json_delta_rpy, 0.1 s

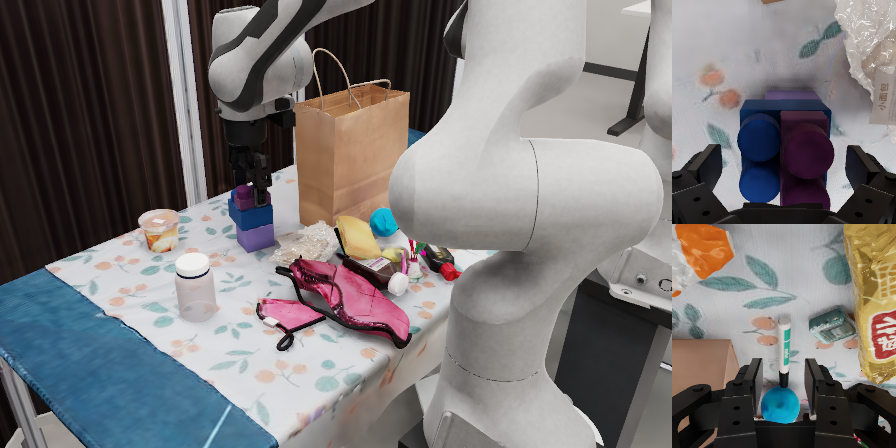R 419 -258 84, 0 62 -78, -100 1 0, 30. L 585 146 110, -1 0 -100, -97 23 1, 83. Camera -241 750 616, 61 -62 -49, -71 -71 1

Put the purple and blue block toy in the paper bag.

{"right": {"grip": 0.36}, "left": {"grip": 0.92}}
